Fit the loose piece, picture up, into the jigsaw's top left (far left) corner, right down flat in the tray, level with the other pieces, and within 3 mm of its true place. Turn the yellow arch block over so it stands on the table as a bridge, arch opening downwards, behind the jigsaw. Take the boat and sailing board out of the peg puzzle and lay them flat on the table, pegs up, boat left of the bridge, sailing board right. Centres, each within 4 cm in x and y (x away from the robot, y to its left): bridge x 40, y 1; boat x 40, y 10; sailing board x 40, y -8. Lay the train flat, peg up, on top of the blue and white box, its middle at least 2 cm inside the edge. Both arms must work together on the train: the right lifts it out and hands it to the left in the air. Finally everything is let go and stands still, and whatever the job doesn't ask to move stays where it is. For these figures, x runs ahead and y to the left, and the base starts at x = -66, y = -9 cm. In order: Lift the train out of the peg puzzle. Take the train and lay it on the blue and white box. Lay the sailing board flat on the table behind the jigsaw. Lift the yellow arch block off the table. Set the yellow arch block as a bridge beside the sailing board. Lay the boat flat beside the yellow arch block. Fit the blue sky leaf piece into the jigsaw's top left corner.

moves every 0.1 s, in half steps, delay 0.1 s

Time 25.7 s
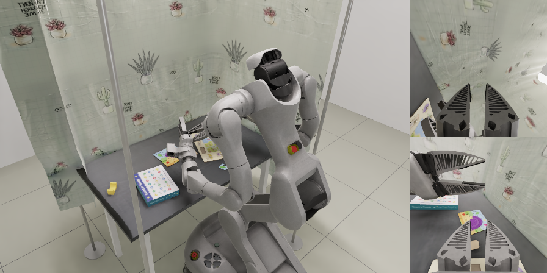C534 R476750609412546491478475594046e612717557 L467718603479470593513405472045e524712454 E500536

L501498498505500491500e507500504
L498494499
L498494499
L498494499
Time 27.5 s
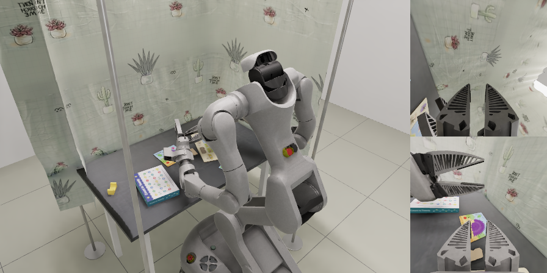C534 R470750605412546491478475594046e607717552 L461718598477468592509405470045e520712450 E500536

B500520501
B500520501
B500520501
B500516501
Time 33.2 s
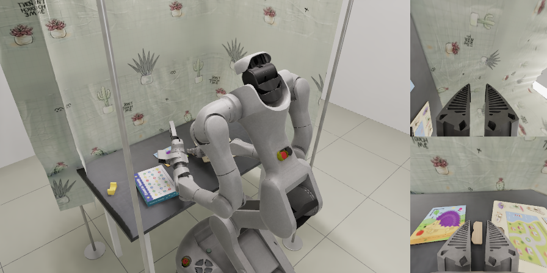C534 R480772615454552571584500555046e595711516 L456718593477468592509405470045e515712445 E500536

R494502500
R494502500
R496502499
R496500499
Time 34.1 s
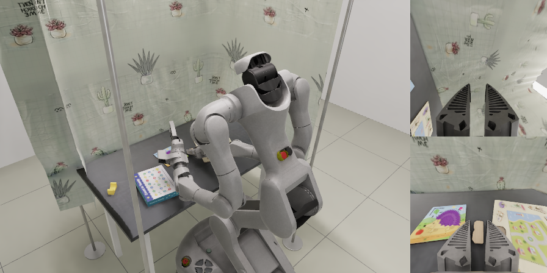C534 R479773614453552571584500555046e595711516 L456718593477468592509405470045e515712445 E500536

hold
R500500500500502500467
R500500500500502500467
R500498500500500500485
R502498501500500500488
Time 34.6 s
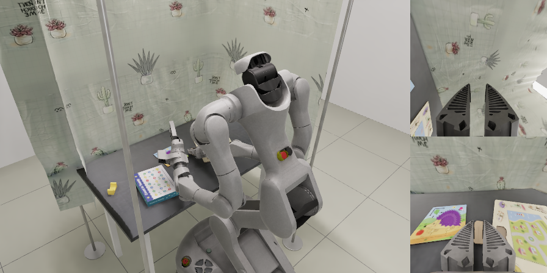C534 R479774614453552571584500555026e594711516 L456718593477468592509405470045e515712445 E500536

R502500501500500500488
R501502498500500500488
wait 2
R500480500
R500458500
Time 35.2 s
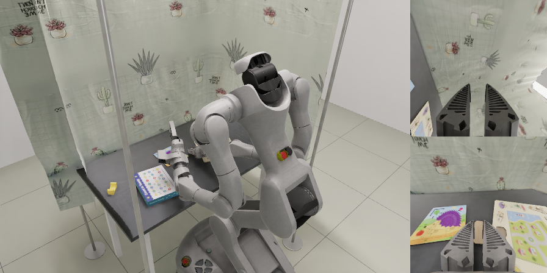C534 R479772615453552571584501555026e595711516 L456718593477468592509405470045e515712445 E500536

R494450498495498509490
R485452495489494519490
R481454497483492525490
R480454496482492530490
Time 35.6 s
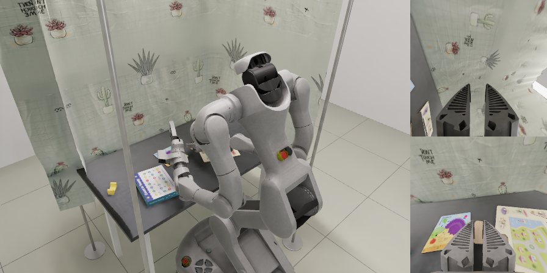C534 R476763614446551567582512557026e597711515 L456718593477468592509405470045e515712445 E500536

R478454494484492531490
R479452497484492531490
R477450499483490532490
R477450499483490532490
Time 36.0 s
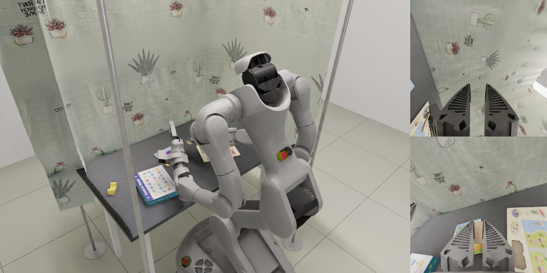C534 R470752613429544555570540559026e600710516 L456718593477468592509405470045e515712445 E500536

R479450497484492531490
R477450499484492531490
R477450499483492532490
R477450499483492532490
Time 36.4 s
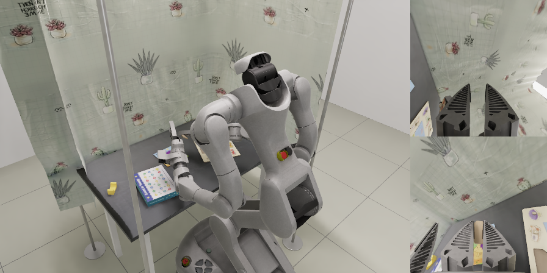C534 R465743612418534546557559557026e600711517 L456718593477468592509405470045e515712445 E500536

R476452500484492531490
R475450502484492531490
R475448502483492532490
R475450502483492532490
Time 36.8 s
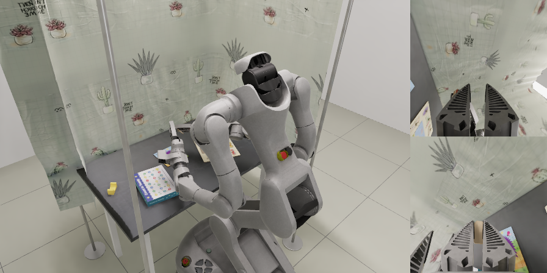C534 R460733610409519537537577551026e598712519 L456718593477468592509405470045e515712445 E500536

R475452502483492532490
R475450502483492532490
R475450502484490531490
R473450501484490531490
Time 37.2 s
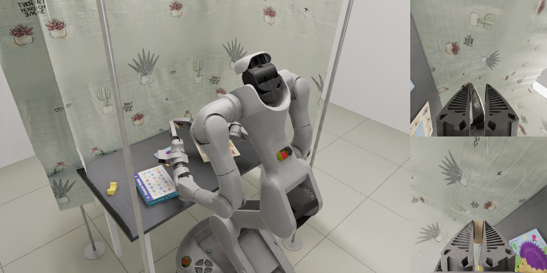C534 R454721610404499528511591541026e592714523 L456718593477468592509405470045e515712445 E500536

R473450501483490532490
R475450502481490531490
R485470503490496518490
R495488503498500506490
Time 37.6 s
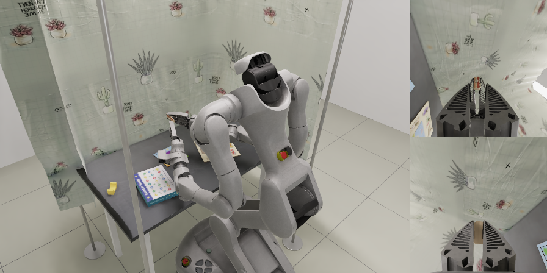C534 R450713609404483524491595531026e587715526 L456718593477468592509405470045e515712445 E500536

R499496502
hold
hold
L497492521e495504512
L493480560e483514535
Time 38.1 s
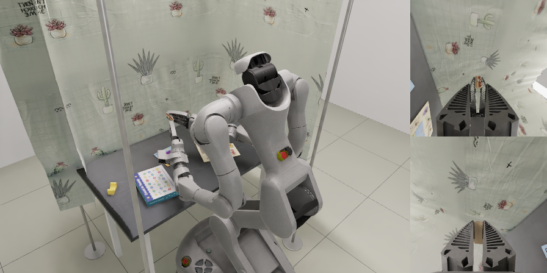C534 R450712610404483524491595530026e586715526 L456718594477469592509405470045e514712447 E500536

L492472570e479516543
L491480537e488510524
L492492509
L496500502
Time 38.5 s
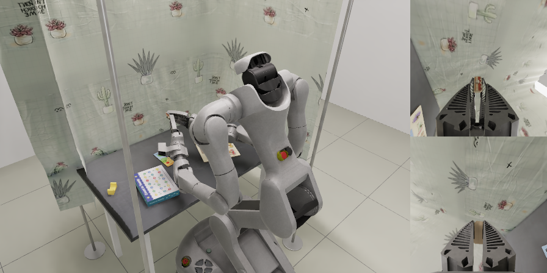C534 R450712610404483524491595530026e586715526 L455714603478468592509405470045e512714451 E500536

hold
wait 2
L498500499500500500468
L498500499500500500468
L500500500500500500485
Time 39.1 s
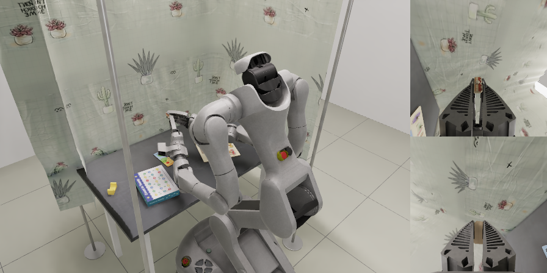C534 R450712610404483524491595530026e586715526 L455714603477468592509405470026e512714451 E500536

L500500500500500500489
L500500500500500500489
L500500500500500500489
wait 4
R500500500500500500526
R500500500500500500526
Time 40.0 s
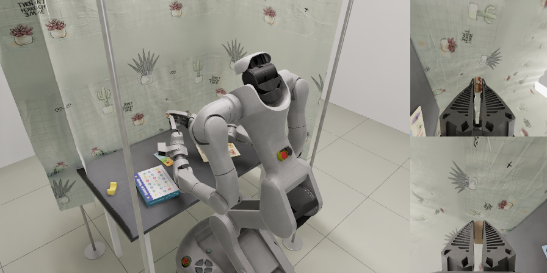C534 R450712610404483524491595530032e586715526 L455714603477468592509405470025e512714451 E500536

R500500500500500500518
hold
hold
hold
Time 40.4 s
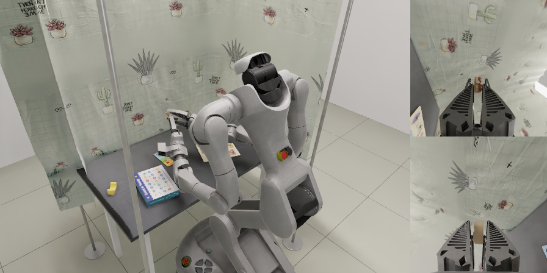C534 R450712610404483524491595530049e587715526 L455714603477468592509405470025e512714451 E500536

hold
R516490506
R533478510
R543476511
R540478506
R537480500498498499479
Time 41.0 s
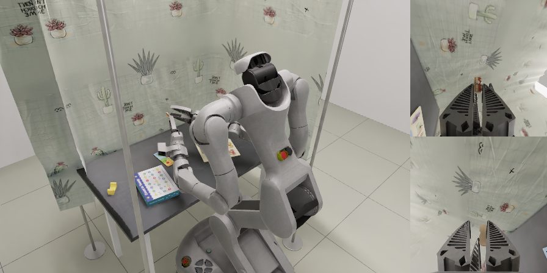C534 R455707612405482524490595531049e589715526 L455714603477468592509405470025e512714451 E500536

R536480495498498499479
R524490494498500499491
R511500496
R504504498
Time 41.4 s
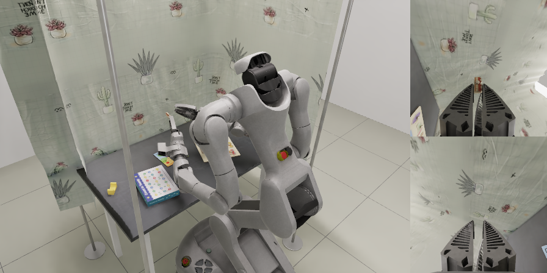C534 R461703611404482524490595531027e593714525 L455714603477468592509405470025e512714451 E500536

R503504500
R503504500
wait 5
L500504497496500502490e501498496
L504518490491500508490e505496485
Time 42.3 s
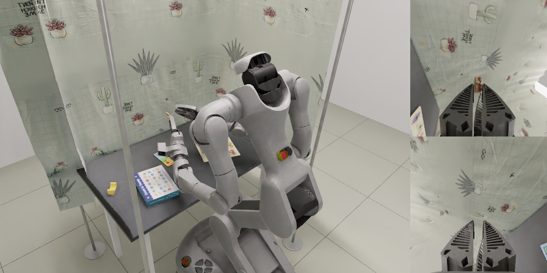C534 R461704611404483524491595530027e593714524 L455715603477469592509405470025e512714450 E500536

L508536478483498517490e509490474
L512558468474498527490e514486462
L508572454466498534490e518480452
L504582440460498540490e520474443
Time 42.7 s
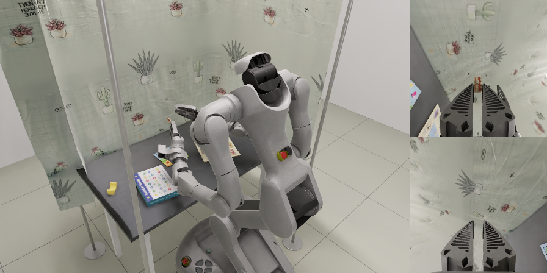C534 R461704611404483524491595530027e593714524 L456723598480479596523404484025e514712446 E500536

L503590426456498544490e521468436
L498594414451498548490e522460432
L492592403448500551490e522456429
L487582393449502553490e520450430
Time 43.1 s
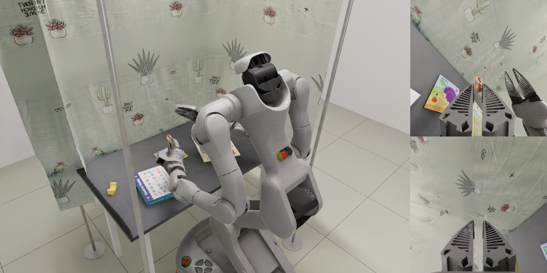C534 R461704611404483524491595530027e593714524 L455741584481505598553416514025e517706433 E500536

L481572388450504555490e518448433
L475558388451504553490e517444438
L472544391453506552490e516444442
L471528399457508550490e513444448
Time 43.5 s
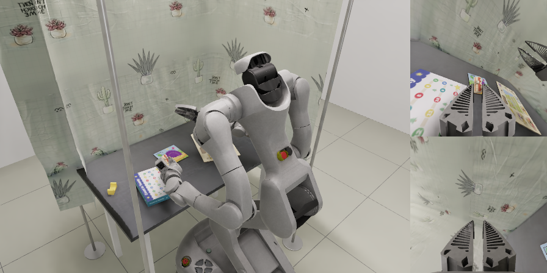C534 R461704611404483524491595530027e593714524 L450755562477531592580452536025e521696421 E500536

L471514409461508545490e509448453
L475504422466508539490e507452461
L479496439474508533490e505460470
L485494456482506524490e504470477
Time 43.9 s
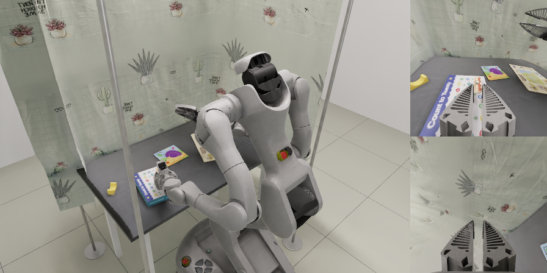C534 R461704611404483524491595530027e593714524 L444757544469546583592492539025e522686412 E500536

L491496474488504514490e502480486
L496498486495502506490e501492493
L498502493
L498502496
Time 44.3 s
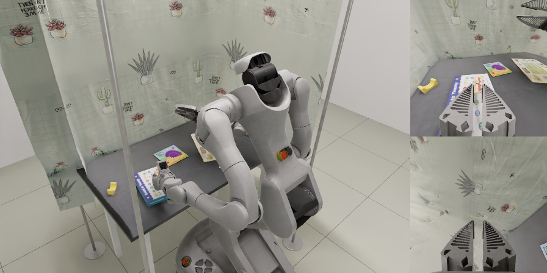C534 R461704611404483524491595530027e593714524 L443756541467548581593499538025e523683410 E500536

L498502496
L498504496
L498504496
L498502496
hold
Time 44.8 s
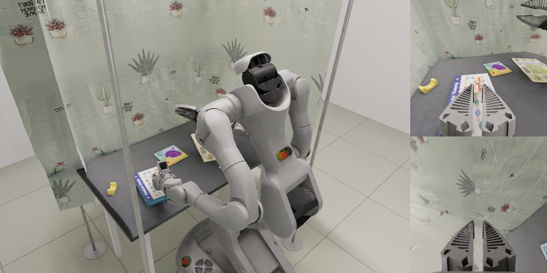C534 R461704611404483524491595530027e593714524 L442756541467548581593500538025e523683410 E500536

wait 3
R499508502503500497500e502502504
R500534503509500487500e508502509
R503574508519500472500e515504516
R510604516528500461500e523504522
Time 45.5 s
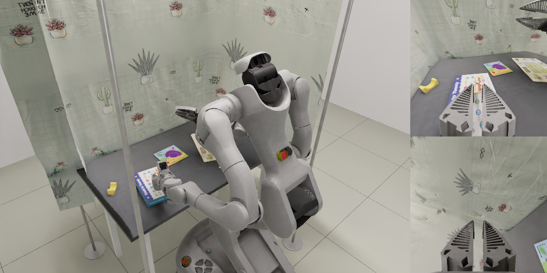C534 R461711612403491523500593536027e595715526 L442757541467548581593500538025e523683410 E500536

R520624528535502454500e530504529
R539638547541502446500e534504534
R559640567545504441500e537502537
R576634584548504441500e537500540
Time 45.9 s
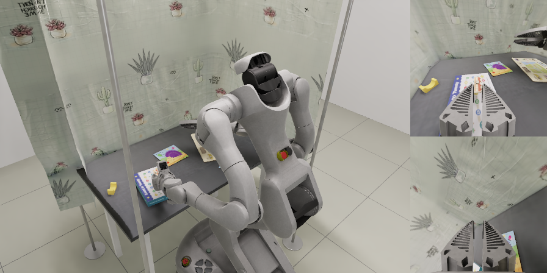C534 R469740620406521527533573560027e601715532 L442757541467548581593500538025e523683410 E500536

R589616598550504443500e538500541
R599592612551506444500e536498541
R599564615549506450500e533496539
R593538610544504456500e528496535
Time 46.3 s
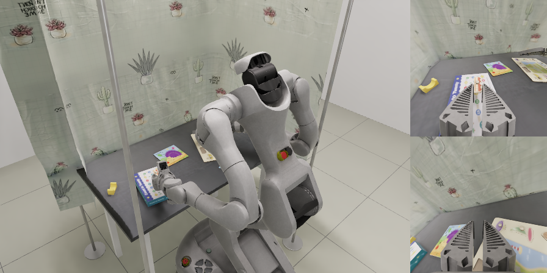C534 R489760641421544542557530577027e608715539 L442757541467548581593500538025e523683410 E500536

R581520596537504463500e524496531
R559508572529504472500e519496524
R535500546519502484500e511496515
R513496519508500494500e503500508
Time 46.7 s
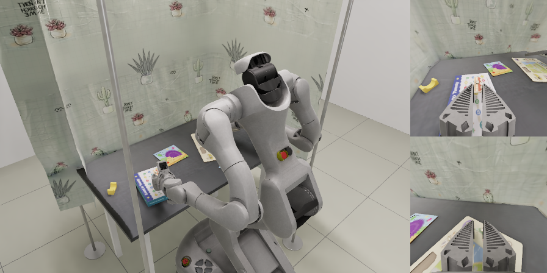C534 R502764656432550553562502578027e612714544 L442757541467548581593500538025e523683410 E500536

R500496506
R499496504
R499498504
R499498504
R499498504
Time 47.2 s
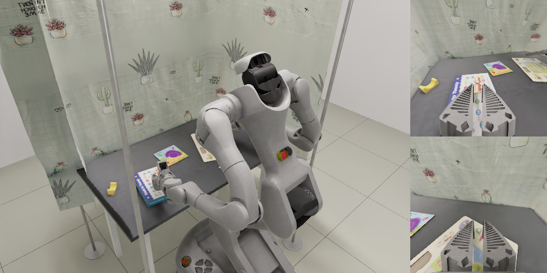C534 R502763657432550554562501578027e612714544 L442757541467548581593500538025e523683410 E500536

hold
hold
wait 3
R498512499 L502510501
R497524500 L502522501
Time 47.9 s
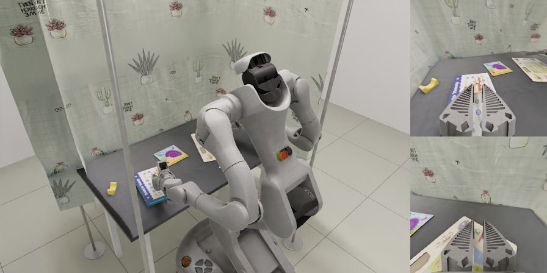C534 R502764658432550554562500578027e612714544 L442758540467549581593500538025e523683410 E500536

R496516499 L500516503
R494516500 L497514503
R494522500 L500518503
R494516500 L502514504
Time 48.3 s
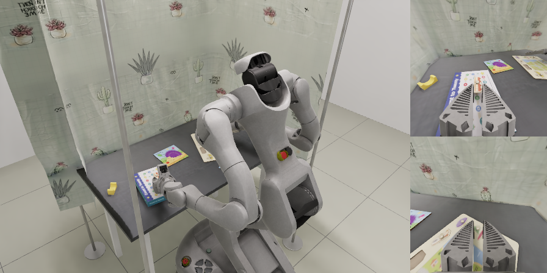C534 R502769658432550554562500578027e611714544 L443762540467549581593500538025e522684411 E500536

R494510500 L499510504
R492512501 L498514506
R492514501 L499514504
R493512502 L497510503
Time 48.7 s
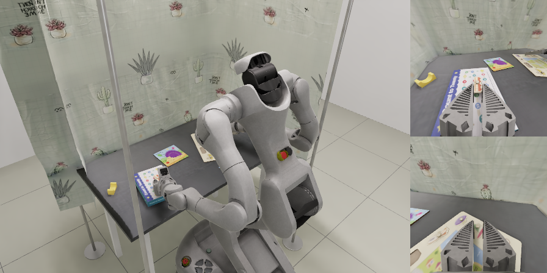C534 R501772658432550554562500578027e610714545 L443765540467549581593500538025e522685411 E500536

R494506500 L497504503
R494500498 L499500504
R495500496 L500498506
R497500497 L499498504
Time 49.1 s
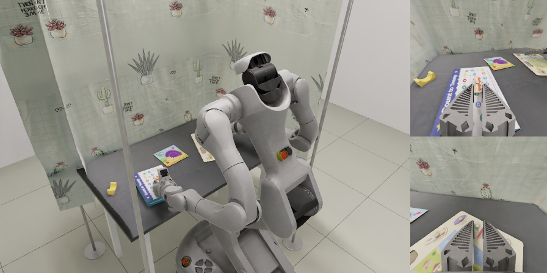C534 R501772659432550554562500578027e610715545 L443766540467549581593500538025e522686412 E500536

R497500497500498500473 L497498503500500500519
R497500497500498500473 L499498502500500500519
R498500499500500500491 L500500500500500500514
R498500499500500500491
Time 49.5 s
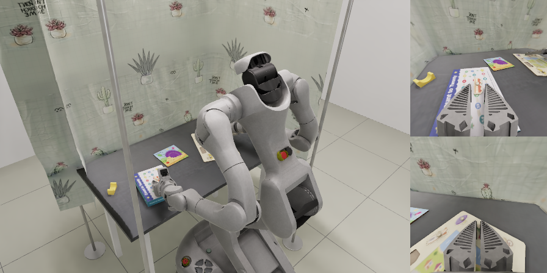C534 R501773659432550554562500578010e610715545 L443766540467548581593500538042e522686412 E500536

R498500499500500500491
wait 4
R500492500 L500492500
R500484500 L500484500
R502476501 L498476499
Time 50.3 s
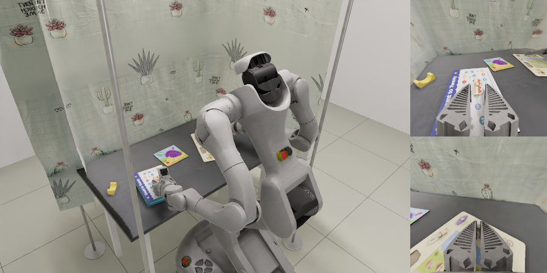C534 R500771658432549554562500579010e610715545 L443765541467548581593500538042e522686412 E500536

R505472504 L498472499
R500478503 L496476499500496500500
R497484500 L493482499
R466470497 L463470497500484497538
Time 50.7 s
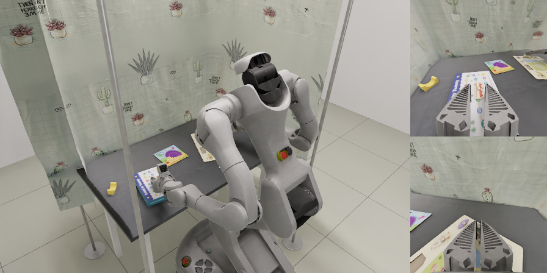C534 R499767658432550554562499579010e608715546 L441760541466548580592501539042e523685412 E500536

R434450493499504502491 L431452494500470497538
R414436489 L416438496501464498520
R410432491500504503491 L412436495503464497500
R446456498 L448458500503478497500
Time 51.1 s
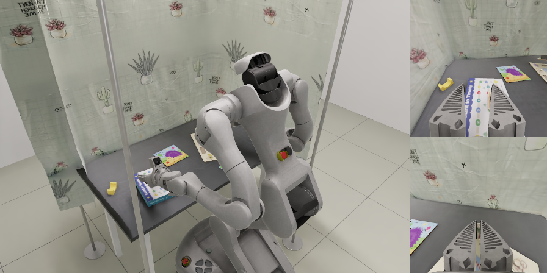C534 R486758656433550555563500577010e602717547 L428751538451550571583501556078e526688415 E500536

R483480504 L483482504503494500500
R503498505 L499496504
R503498503 L502498504
R503498503 L502498504
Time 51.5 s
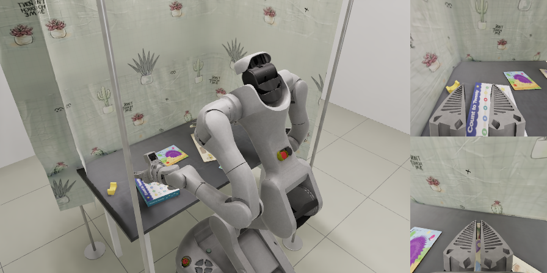C534 R481754655433549555564501577010e598717548 L423748538447550568579500561078e526691418 E500536

R502500504
hold
hold
R483506501e489502504
R439526497497502503491e461504514
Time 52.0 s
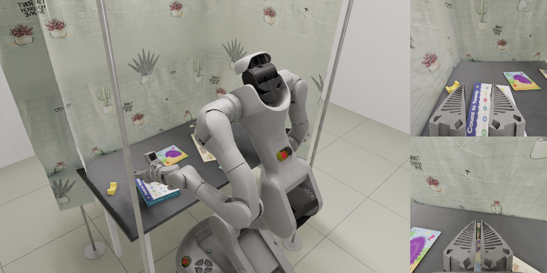C534 R481755656433549556564500577010e596717549 L423748538447549569579500561078e526691418 E500536

R383542486496502505491e430504526
R348544480497502503491e408500536
R347534478e404494541
R371518484504502501491e416490536
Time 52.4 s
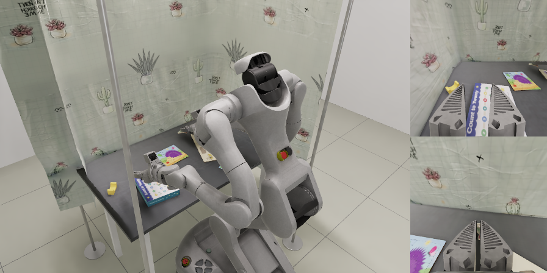C534 R456766651434550556565502576010e583718554 L423748538447549569579500561078e526691418 E500536

R419506493e444490525
R462496499e473494513
R487496500
R492498493
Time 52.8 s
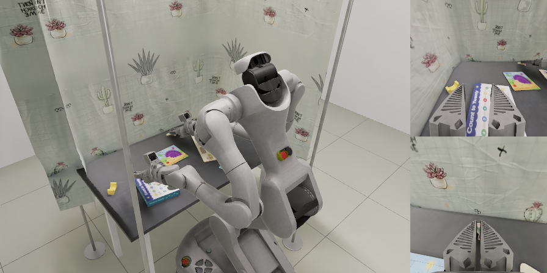C534 R446767651435549558566500575010e574716557 L423748538447549569579500561078e526691418 E500536

R494500492
R494500492
R494500492
R497500495
hold
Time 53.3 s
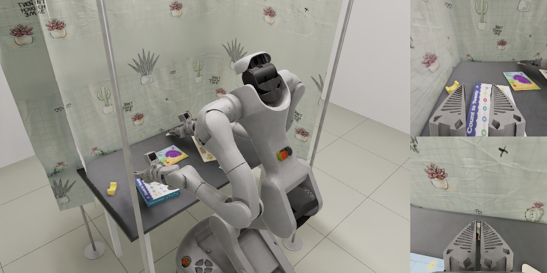C534 R445767650434549557566500575010e574716557 L423748538447549569579500561078e526691418 E500536

hold
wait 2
L493502499500496500500e499504504
L474504496500490500500e497514513
L447510491502480501500e492526525
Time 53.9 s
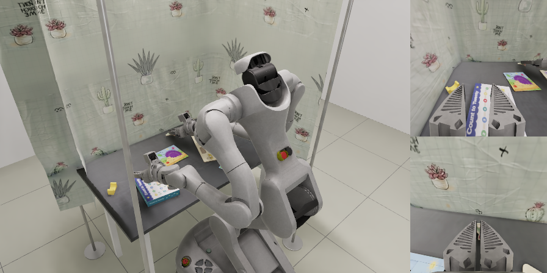C534 R445767650434549557566500575010e574716557 L421747538445549567577500563078e526693420 E500536

L427518487502472501500e489538538
L414524486503466503500e484546549
L410526485503460500500e480552560
L410526485503458500500e475554568
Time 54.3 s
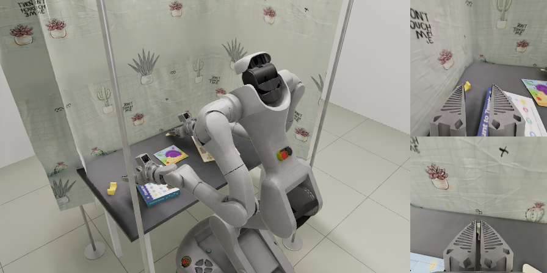C534 R445767650434549557566500575010e574716557 L404752535430547553560499580078e523701429 E500536

L415528488501458498500e470554574
L427528492500458497500e467550580
L440526499500460497500e465546583
L453524502500464494500e466538582
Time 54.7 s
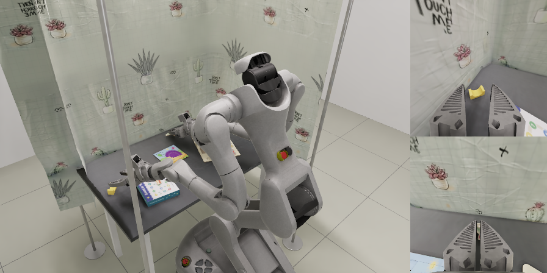C534 R445767650434549557566500575010e574716557 L391758532419548532536499593078e518709441 E500536

L465516504500468494500e467530577
L477512509497472495500e468524570
L485510511497478495500e472518560
L491504511497484497500e479512545
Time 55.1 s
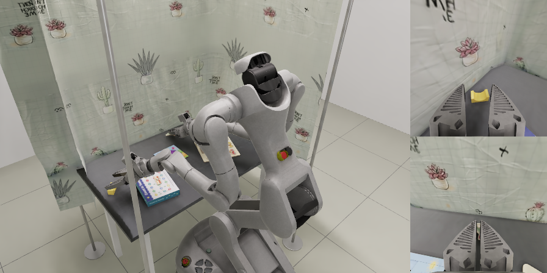C534 R445767650434549557566500575010e574716557 L384761533415552512513499599078e512716456 E500536

L496502507497492497500e488506526
Le495502512
hold
L500502494
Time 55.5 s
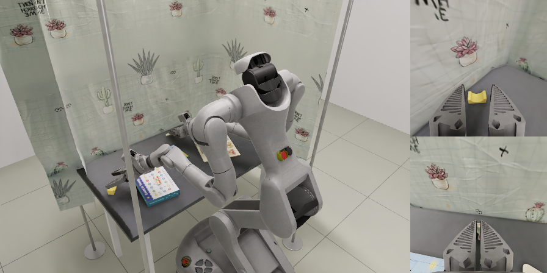C534 R445767650434549557566500575010e574716557 L384762534416553509510500600078e510717461 E500536

L499502492
L499502492
L500500494
hold
hold
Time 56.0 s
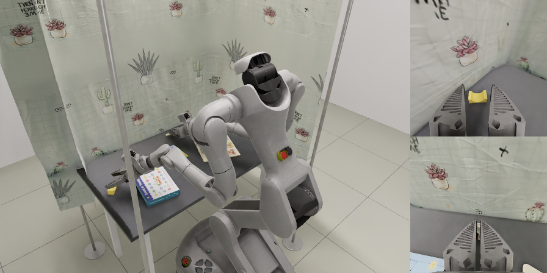C534 R445767650434549557566500575010e574716557 L384762534416553508510500600078e510717461 E500536

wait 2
R499508502 L498512499500498500500
R499518502 L496524499500494500500
R500514500 L496516499
R499512502 L494512500
